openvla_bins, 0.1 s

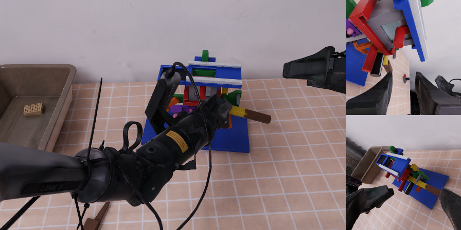R 221 -68 482, -72 -5 69, 69 5 73, 100. L 88 -7 537, 63 -40 67, 33 -64 -69, 31. Camera 543, -3 -68 -73

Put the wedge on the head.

128 128 128 128 128 128 254 122 132 131 122 121 135 107
